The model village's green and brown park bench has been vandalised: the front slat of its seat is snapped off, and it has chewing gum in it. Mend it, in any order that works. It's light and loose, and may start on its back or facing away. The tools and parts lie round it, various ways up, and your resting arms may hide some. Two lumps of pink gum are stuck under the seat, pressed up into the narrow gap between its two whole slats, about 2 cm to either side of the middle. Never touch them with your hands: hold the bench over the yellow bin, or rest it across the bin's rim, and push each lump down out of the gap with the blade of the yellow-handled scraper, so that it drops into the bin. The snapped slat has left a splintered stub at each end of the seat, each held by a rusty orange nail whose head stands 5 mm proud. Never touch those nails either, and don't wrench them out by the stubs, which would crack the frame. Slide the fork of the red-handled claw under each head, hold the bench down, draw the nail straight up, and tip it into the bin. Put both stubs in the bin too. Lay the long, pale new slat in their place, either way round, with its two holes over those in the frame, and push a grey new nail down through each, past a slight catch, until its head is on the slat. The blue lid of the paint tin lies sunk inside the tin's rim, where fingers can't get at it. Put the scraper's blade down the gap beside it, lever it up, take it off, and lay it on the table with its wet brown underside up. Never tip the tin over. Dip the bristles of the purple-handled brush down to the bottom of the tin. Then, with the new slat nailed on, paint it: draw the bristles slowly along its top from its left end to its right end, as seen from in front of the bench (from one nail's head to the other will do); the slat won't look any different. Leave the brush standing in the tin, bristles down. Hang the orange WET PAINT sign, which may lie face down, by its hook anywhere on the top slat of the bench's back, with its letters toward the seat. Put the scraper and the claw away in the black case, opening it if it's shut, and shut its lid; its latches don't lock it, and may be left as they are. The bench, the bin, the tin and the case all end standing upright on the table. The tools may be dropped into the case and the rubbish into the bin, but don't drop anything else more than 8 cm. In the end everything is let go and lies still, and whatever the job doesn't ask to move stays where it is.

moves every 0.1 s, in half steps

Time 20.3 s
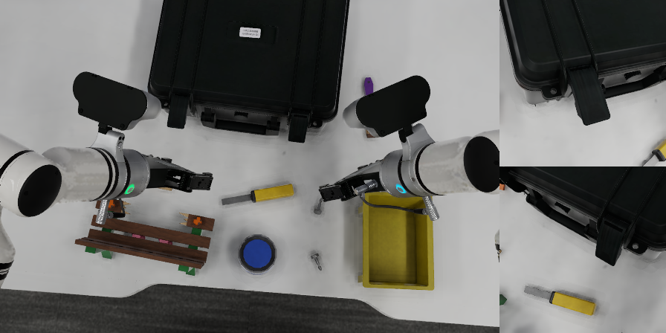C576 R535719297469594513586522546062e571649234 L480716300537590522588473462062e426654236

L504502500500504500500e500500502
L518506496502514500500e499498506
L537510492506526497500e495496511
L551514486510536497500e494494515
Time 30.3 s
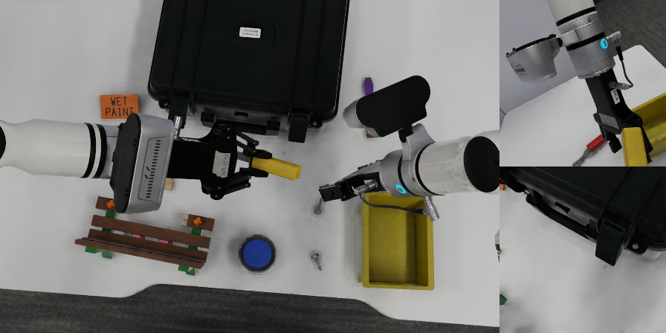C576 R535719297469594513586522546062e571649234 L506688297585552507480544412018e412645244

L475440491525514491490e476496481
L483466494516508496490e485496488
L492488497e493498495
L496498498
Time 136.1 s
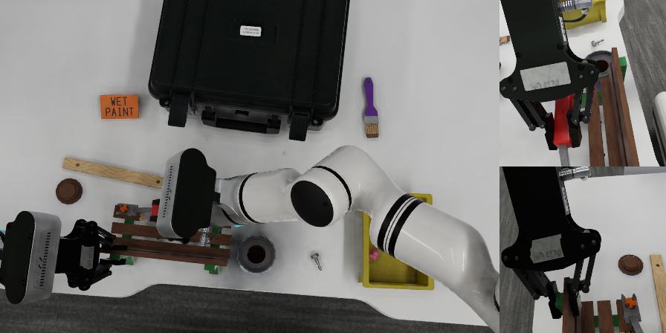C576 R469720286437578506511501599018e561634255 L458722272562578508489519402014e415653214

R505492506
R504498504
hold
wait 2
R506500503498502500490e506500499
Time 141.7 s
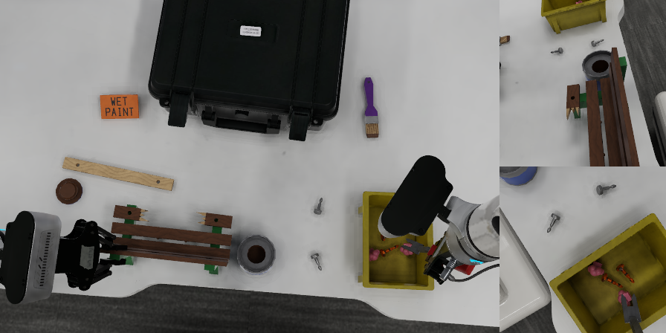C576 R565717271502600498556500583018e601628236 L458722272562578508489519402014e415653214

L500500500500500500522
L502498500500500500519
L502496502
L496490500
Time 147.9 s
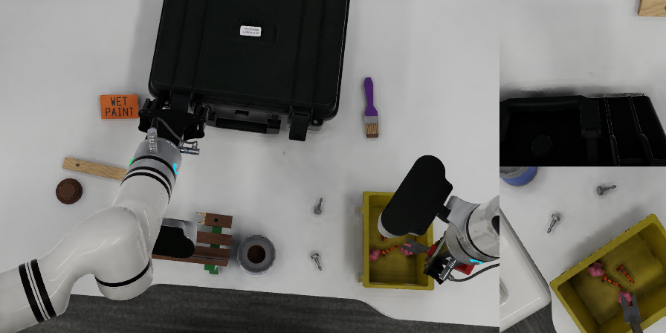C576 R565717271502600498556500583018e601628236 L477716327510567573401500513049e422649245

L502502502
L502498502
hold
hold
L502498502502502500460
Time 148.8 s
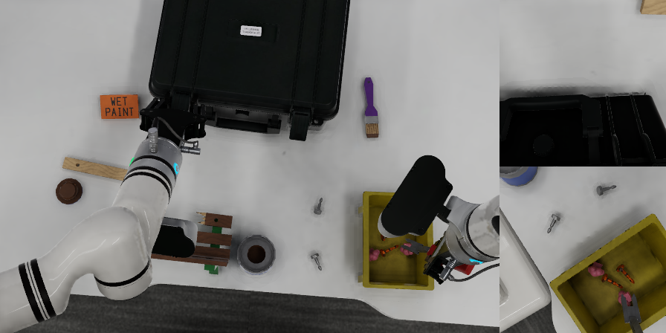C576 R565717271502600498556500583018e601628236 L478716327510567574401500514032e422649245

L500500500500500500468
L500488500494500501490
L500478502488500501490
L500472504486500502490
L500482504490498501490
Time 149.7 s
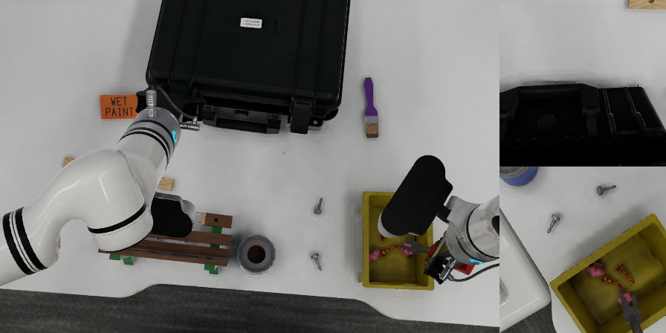C576 R565717271502600498556500583018e601628236 L478708328509577563401500514032e422642255

L503472506488500501490
L503472508488500501490
L503470510486500502490
L503470512486500502490
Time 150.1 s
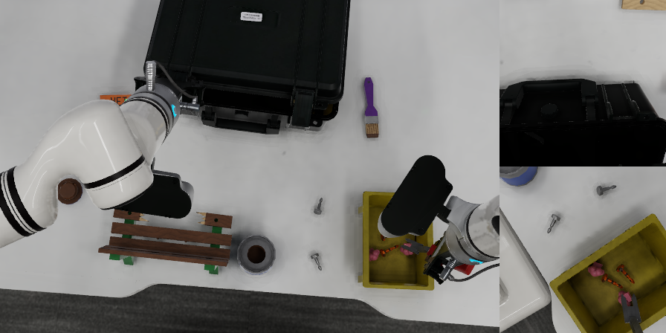C576 R565717271502600498556500583018e601628236 L478702329507584554401500514032e424636263

L503470512486500502490
L503472512488500501490
L504474514488500501490
L504472514486500502490
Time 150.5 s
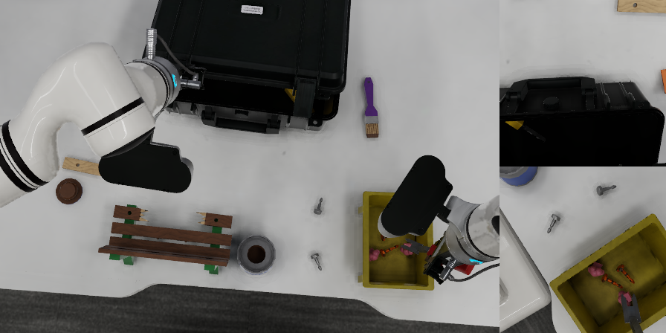C576 R565717271502600498556500583018e601628236 L478697331506589545401500514032e427630269

L504470516486500502490
L504472516486500502490
L504474514488500501490
L504474514488498501490
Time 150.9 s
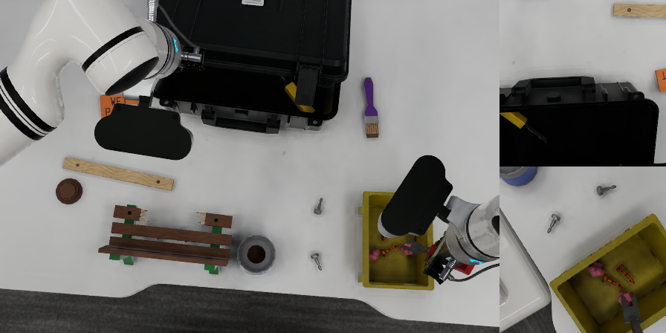C576 R565717271502600498556500583018e601628236 L479693333505593537401500514032e432624274

L504472516488498501490
L504472518486500502490
L503480512492500501490
L503490506
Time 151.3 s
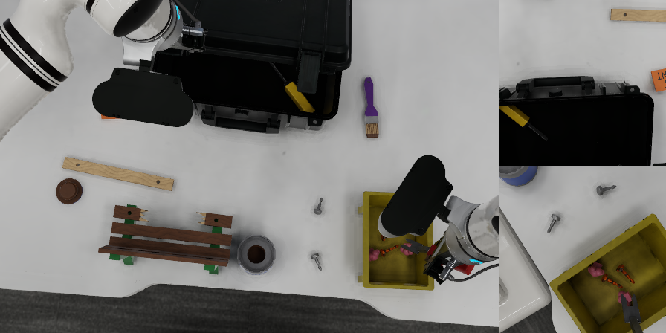C576 R565717271502600498556500583018e601628236 L479688336504596529401500514032e437617277

hold
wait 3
R481490528509506507490e503490508
R445468581523518522490e510468519
R436458594527518525490e513462523
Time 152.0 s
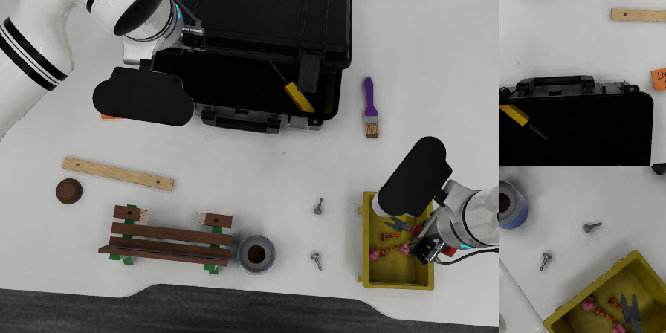C576 R557714280492599508563499578018e602626238 L479688336504596529401500514032e437616277

R470472554515508512490e508476513
R497492510
hold
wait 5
R499502506502502500490e498502500
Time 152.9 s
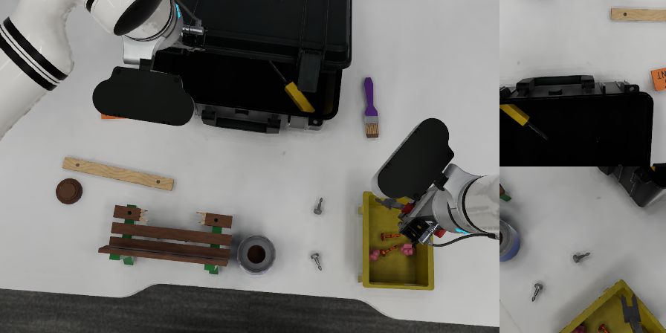C576 R555712285490599512565497576018e603623239 L479688336504596529401500514032e437616277

R496506523506506501490e496504500
R491510547513512505490e492508501
R488512570519518508490e490514501
R485512586523520509490e486518502
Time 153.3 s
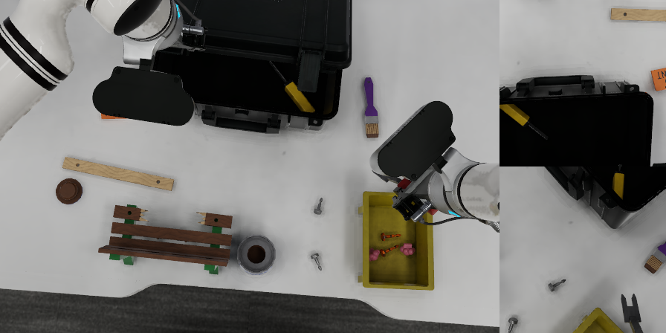C576 R554713296488596524572492569018e601625239 L479688336504596529401500514032e437616277

R485514598528522513490e484522502
R484512606532524515490e482524500
R484506608534522514490e478526500
R480502607534518516490e476526501
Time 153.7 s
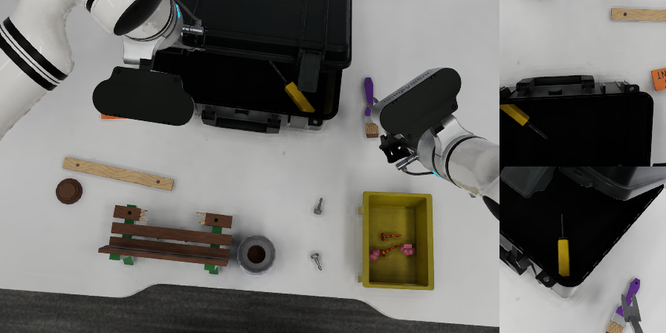C576 R552715318485587547584486553018e598629240 L479688336504596529401500514032e437616277

R475498599534514518490e474528501
R470494588534510518490e474528499
R460492575532504519490e472528499
R452492558528498519490e472528497
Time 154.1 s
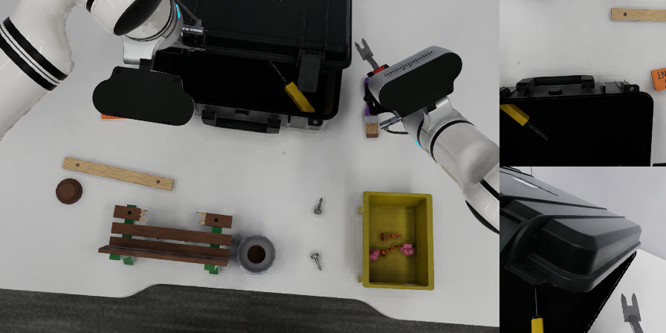C576 R546713336478571567589486543018e593634240 L479688336504596529401500514032e437616277

R442494541524494519490e472526497
R434498523520490520490e472524497
R428502506516486518490e473522497
R429504492512484519490e475520497
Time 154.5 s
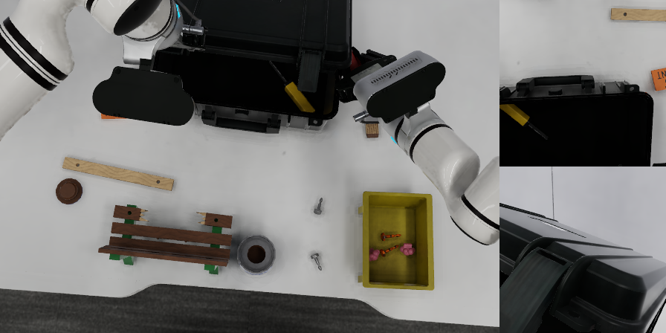C576 R534712340464557574588492548018e588638239 L479688336504596529401500514032e437616277

R432508481508482515490e477518496
R439510477504484514490e480514498
R447508476503486512490e484512498
R458506481503488508490e486510498
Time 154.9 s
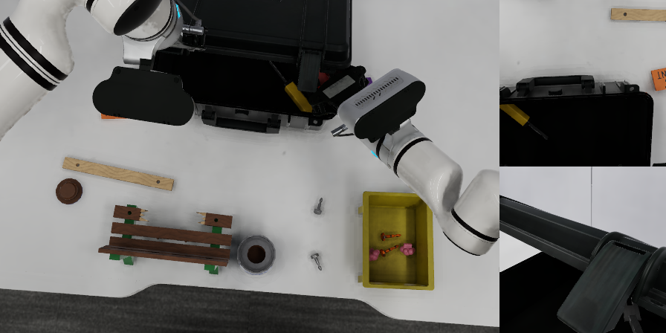C576 R523713336452551572583498556018e584641239 L479688336504596529401500514032e437616277

R474506485499492506490e492506497
R487502493e496504498
R494498499
R496500498
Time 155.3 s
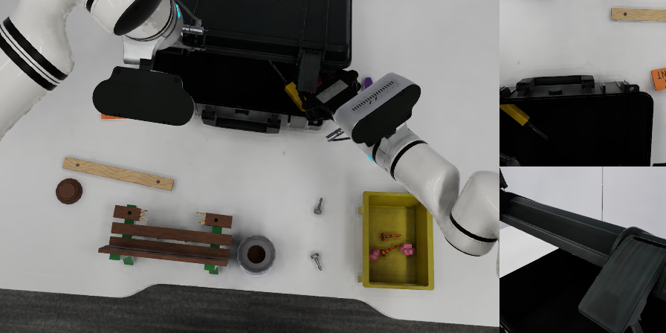C576 R521714335450550570581500559018e583642239 L479688336504596529401500514032e437616277

hold
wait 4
R495504507e488504503
R486514518e468504518
R477518527e453502527
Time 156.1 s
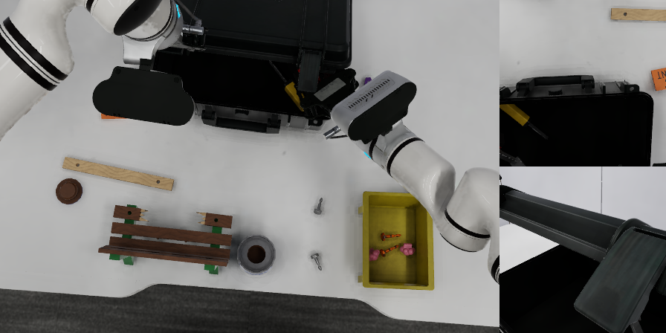C576 R520716337450551570581500558018e580642240 L479688336504596529401500514032e437616277

R474510523e458500525
R483502510e479498512
R492498503
hold
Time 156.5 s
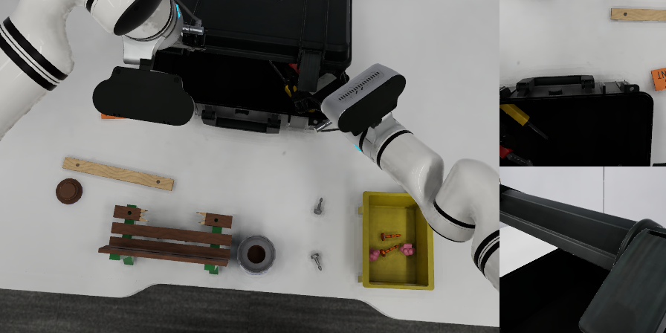C576 R518717339449550570581500558018e575642243 L479688336504596529401500514032e437616277

hold
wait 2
R500500500502500498519
R500500500502500498519
R498500498500502500516
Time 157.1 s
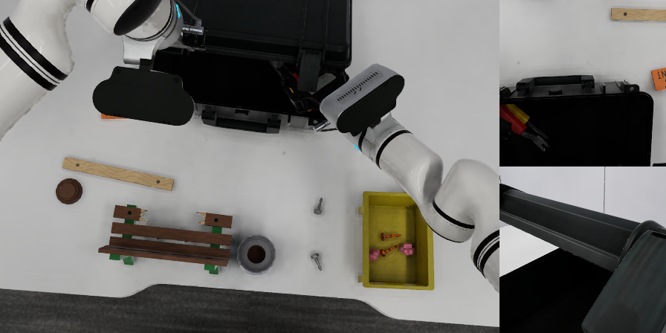C576 R518717340450550570581499558034e575642243 L479688336504596529401500514032e437616277

hold
hold
hold
hold
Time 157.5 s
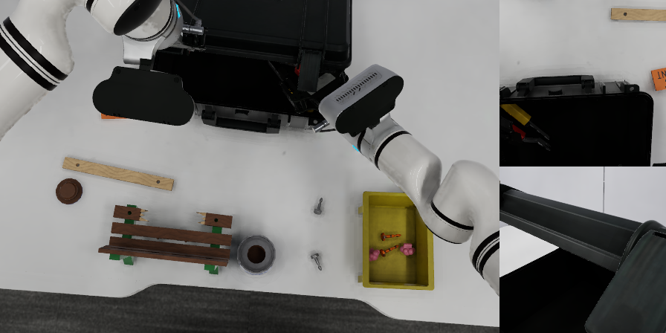C576 R518717339450550571581499558035e575642242 L479688336504596529401500514032e437616277

hold
R517486494504494502500e524492497
R551460466510478501500e574478482
R583450432512468499500e613464463
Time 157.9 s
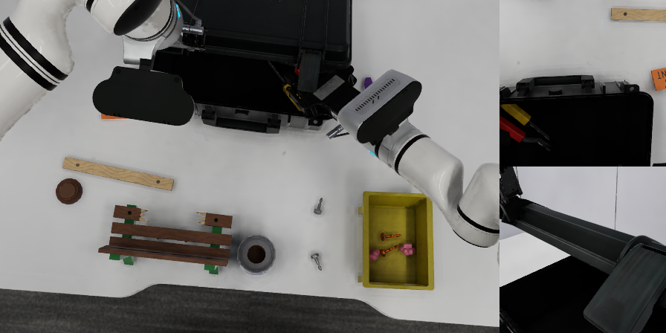C576 R521711334441546567574498567035e583640240 L479688336504596529401500514032e437616277

R580468425508472495500e596464461
R546490459502488496500e548480479
R515496488
hold
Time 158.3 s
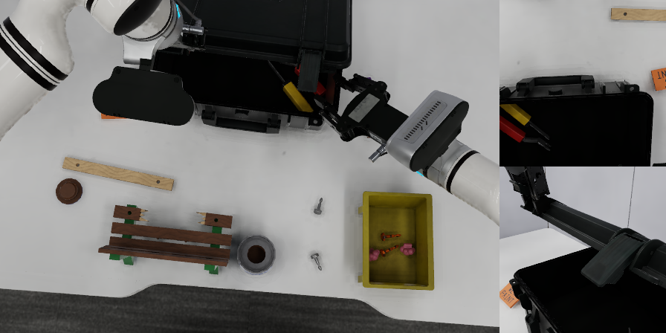C576 R529708327437546562568495573035e593636236 L479688336504596529401500514032e437616277

R504502500
R504502500
hold
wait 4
R472506479498488498500e497496508
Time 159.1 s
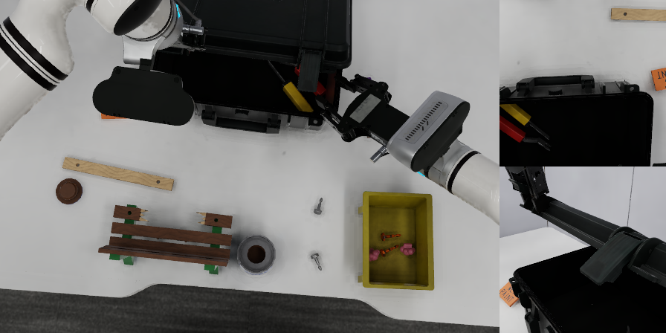C576 R529709326436547561567495574035e593636237 L479688336504596529401500514032e437616277

R407526424493460491500e489490527
R357546355486430481500e477480547
R360560308483416476500e470476556
R412562311485422474500e469476550
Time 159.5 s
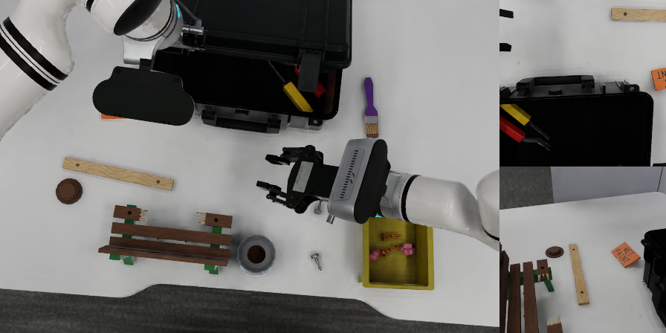C576 R508719300424559528533498594035e590633244 L479688336504596529401500514032e437616277

R464544371490448479500e478482535
R488516449499478490500e490492515
R493500493502494498500
hold
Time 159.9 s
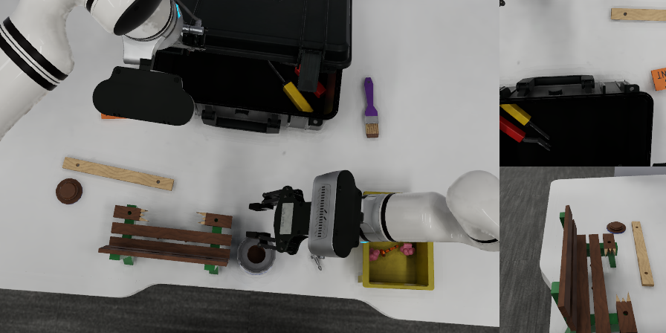C576 R503724284426567508511499599035e587631248 L479688336504596529401500514032e437616277

hold
hold
hold
R500500500500500500491
R500500500500500500491
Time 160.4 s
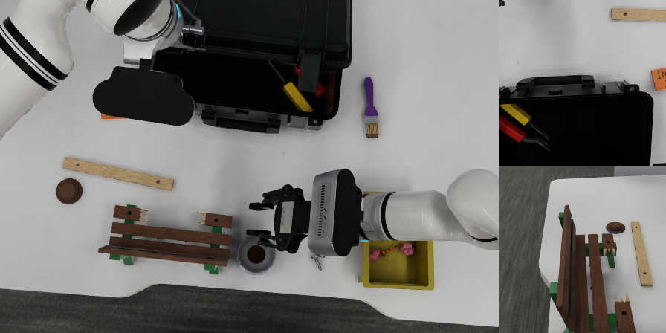C576 R503724284426567508511499599030e587630248 L479688336504596529401500514032e437616277

R500500500500500500494
hold
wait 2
L499510494506500499490
L499520488512500499490
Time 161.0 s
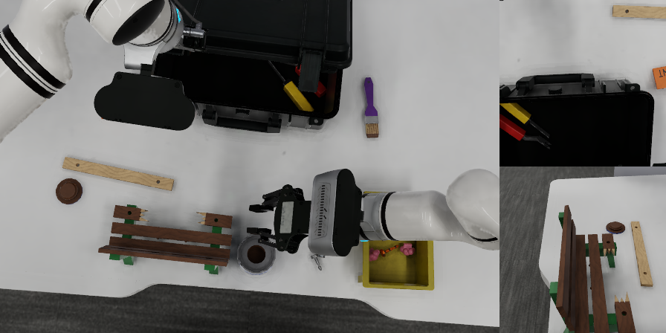C576 R503724284426567508511499599027e587630248 L479689336505595532401500513032e436618276

L496528482514500498490
L496520486508500499490
L497520488508502499490
L496524486510500499490
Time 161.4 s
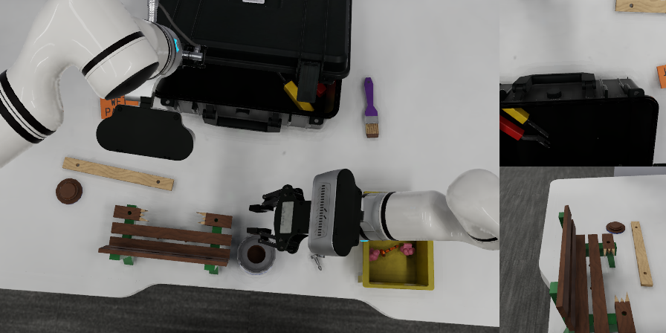C576 R503724284426567508511499599027e587630248 L479693334506592540401501513032e431625273

L496530484512500499490
L496530484512500499490
L496526484512500499490
L496526484512500501490
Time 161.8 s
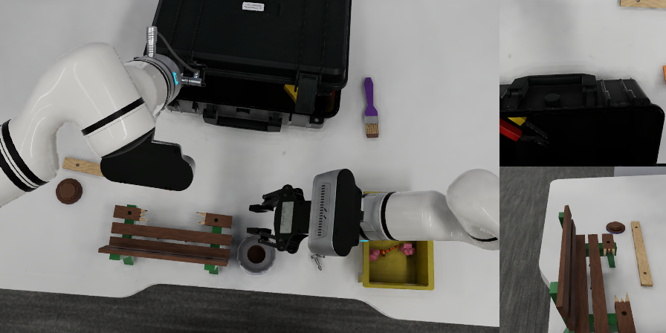C576 R503724284426567508511499599027e587630248 L479698332507587548401501513032e426631268

L496530486512500501490
L494532487514502500490
L494530487514502498490
L494528487512500499490
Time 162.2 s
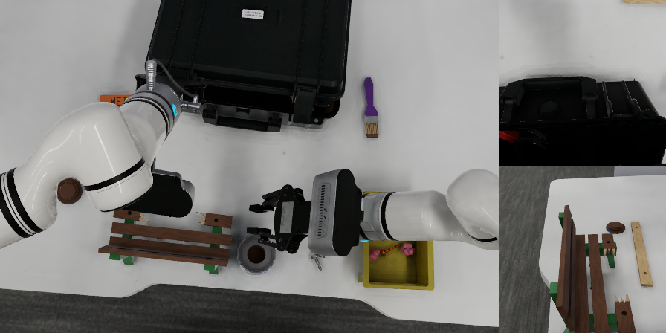C576 R503724284426567508511499599027e587630248 L478702330508582556401501514032e424637262

L497526488510500499490
L497524490510500499490
L497524490508500501490
L497522492508500501490
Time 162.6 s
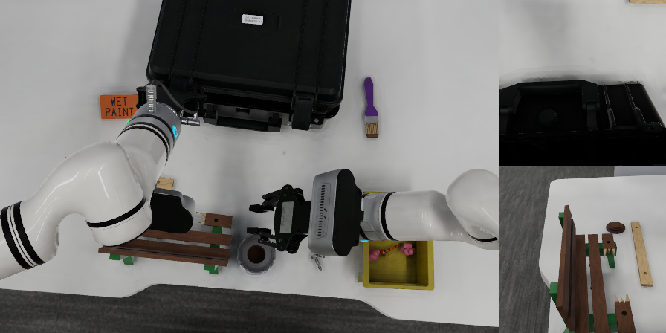C576 R503724284426567508511499599027e587630248 L478707329509577563401501514032e422642256

L497520492506500501490
L495518492506500499490
L495516494506500499490
L497514494504498502490
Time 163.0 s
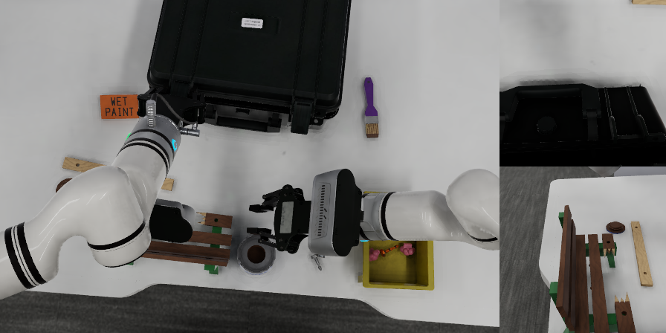C576 R503724284426567508511499599027e587630248 L478710328510574567401501514032e421644252

L497514494504498502490
L495512494
L495512494504500500490
L495512494
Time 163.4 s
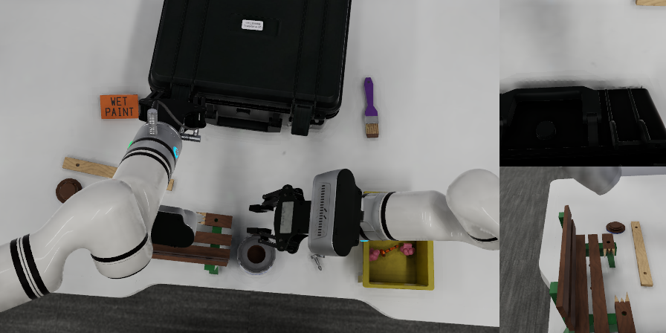C576 R503724284426567508511499599027e587630248 L478712328510571569401501514032e422646250

L495512494502500502490
L496510496502498502490
L496510496502498502490
L496510496504500502490
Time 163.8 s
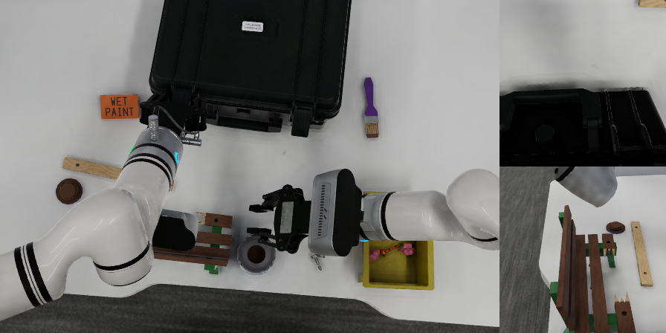C576 R503724284426567508511499599027e587630248 L478713327510570571401501514032e422647248

L496510496
L496510496502500502490
L496510496504498500490
L496510496
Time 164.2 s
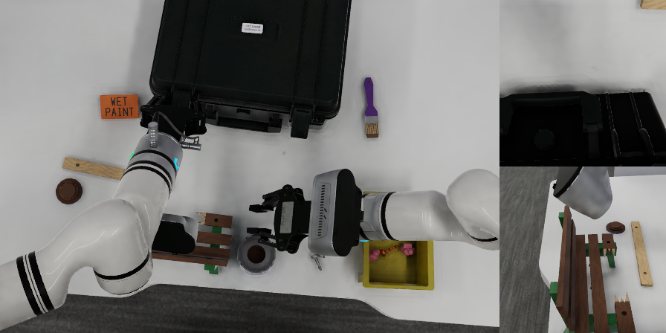C576 R503724284426567508511499599027e587630248 L478715327511568573401501514032e422648247

L496510496502500502490e498498504
L496510496e497496506
L496506496
L496504496
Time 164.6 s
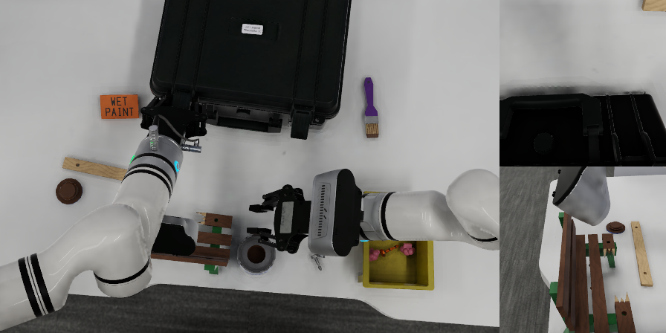C576 R503724284426567508511499599027e587630248 L478715327511567573401501514032e422648247

L496502496
L496502496
L496502496
L496502498
L496502498
L496502498
L496502500
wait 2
L498500500502498500516
L498500500502498500516
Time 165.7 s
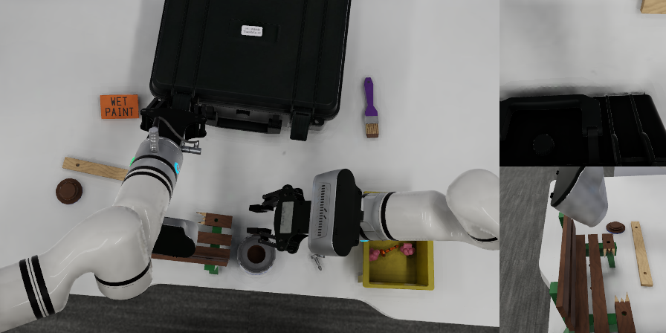C576 R503724284426567508511499599027e587630248 L478716327510567574401500514039e422648247

L498500500500500500514
hold
L504498502
hold
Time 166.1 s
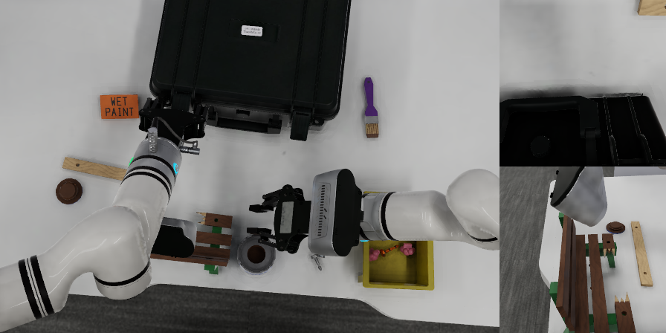C576 R503724284426567508511499599027e587630248 L478716327510567573401500514047e421648246

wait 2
L501492492e496500496
L497474470e487502487
L489462455e478502480
L485470459e480500484
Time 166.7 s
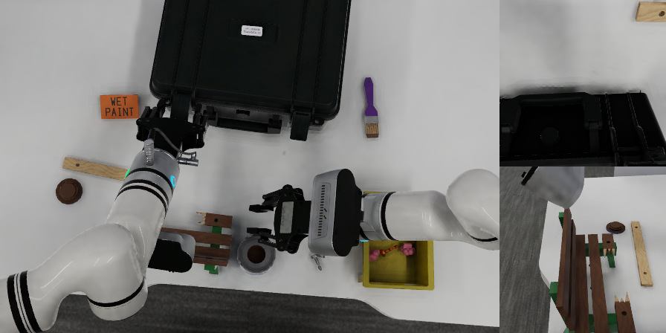C576 R503724284426567508511499599027e587630248 L478710321511567574401501514047e419648244

L490486481e491500493
L493498495
L496502498
L496500498
L496502498
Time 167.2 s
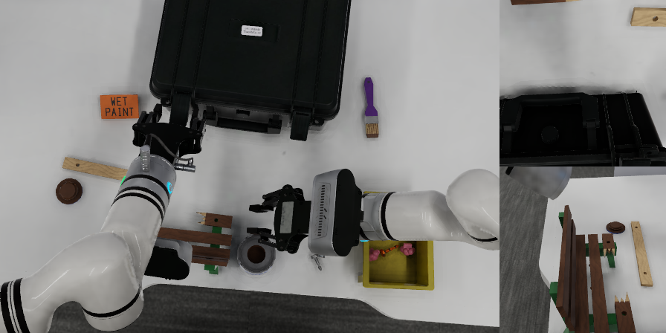C576 R503724284426567508511499599027e587631248 L477709319511567574401500514047e418648244

hold
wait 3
R478504504e484508504
R433512512e449524510
R390516510e419536513
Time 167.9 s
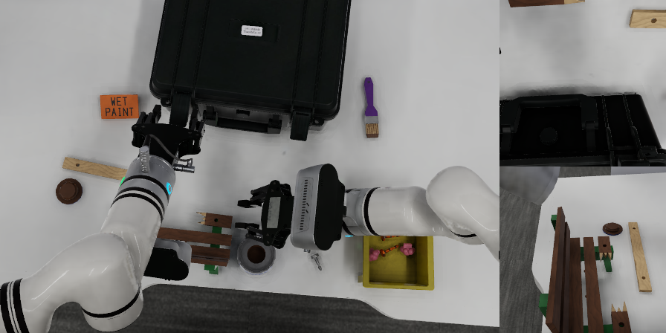C576 R496726286427568509512499599027e582633249 L477709319510567574401500514047e418648243

R397512499e426530508
R445506494e462514502
R486502498
hold
